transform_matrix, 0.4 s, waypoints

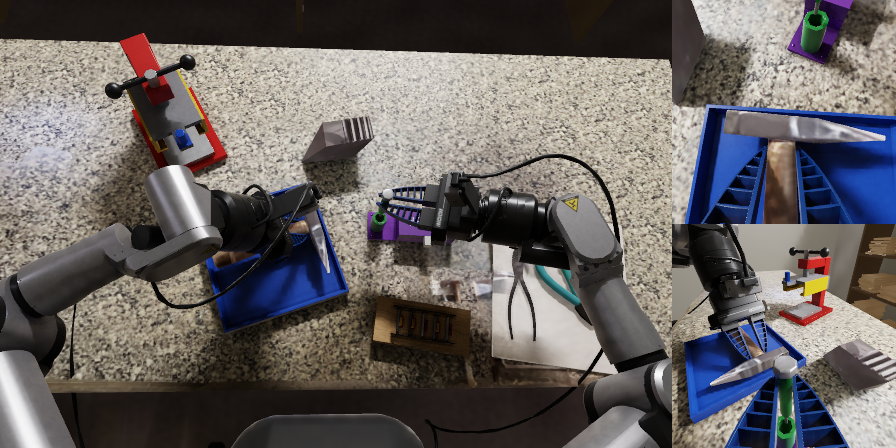R 465 -142 123, 24 95 -22, 97 -25 1, 13. L 440 10 44, 23 -52 -82, -92 -40 0, 28. Camera 156 -12 848, 34 -6 -94, -1 -100 6
right matrix: 0.045 0.969 0.242 0.465 0.213 -0.246 0.946 -0.142 0.976 0.009 -0.218 0.123; gripper: 0.013
left matrix: 0.327 -0.916 0.232 0.440 -0.753 -0.401 -0.522 0.010 0.571 -0.004 -0.821 0.044; gripper: 0.028

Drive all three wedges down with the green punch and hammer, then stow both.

right matrix: 0.049 0.970 0.240 0.464 0.211 -0.244 0.947 -0.143 0.976 0.004 -0.216 0.091; gripper: 0.000
left matrix: 0.327 -0.916 0.232 0.440 -0.754 -0.401 -0.521 0.012 0.570 -0.005 -0.822 0.027; gripper: 0.000
